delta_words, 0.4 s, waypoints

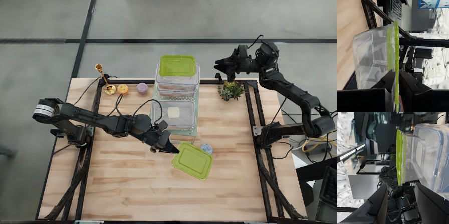R 201 693 536, -100 -2 4, -2 100 0, 27. L 24 783 192, 88 27 -40, 25 -96 -11, 4. Camera 1037, -1 91 42, 100 1 0

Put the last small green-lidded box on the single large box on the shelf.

R right 0 tipaway 0 open 1 L left 72 up 54 away 138 tipnear 3 ccw 19 tipright 11 close 4
